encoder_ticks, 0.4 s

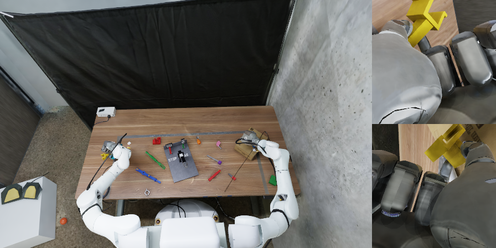R joints -37 -54 -4 -84 -101 54 -2, 619 -446 121, 48 -51 -72, -73 -68 0, 22, tips -39 -150 230, -39 -181 233, -13 -144 130, 6 -146 130, 25 -150 123. L joints 8 61 70 -91 61 36 -58, 575 528 77, -26 60 -76, 89 45 6, 12, tips -32 152 232, -33 171 232, -12 143 138, 9 144 134, 28 149 125. Camera -86 2 1391, 56 -1 -83, -4 -100 -2
1626,1429,2005,1087,903,2660,2024,22,-39,-150,230,-39,-181,233,-13,-144,130,6,-146,130,25,-150,123,2144,2743,2847,1017,2740,2458,1389,12,-32,152,232,-33,171,232,-12,143,138,9,144,134,28,149,125

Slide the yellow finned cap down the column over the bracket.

1703,1488,2044,1131,1129,2774,2257,0,-39,-149,230,-39,-181,233,-13,-144,130,6,-146,130,25,-150,123,2153,2757,2923,896,2899,2455,1313,0,-32,152,232,-33,171,232,-12,143,138,9,144,134,28,149,125
